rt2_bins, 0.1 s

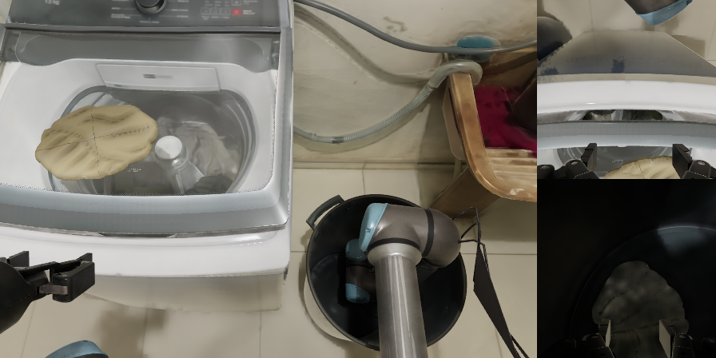R 423 -286 59, -12 -25 -96, -86 51 -3, 54. L 260 358 1076, 48 0 -88, 1 100 1, 78. Camera 158 79 1575, 41 0 -91, 2 -100 0

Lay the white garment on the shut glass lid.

0 128 128 128 128 128 128 97 128 128 128 128 128 128 26
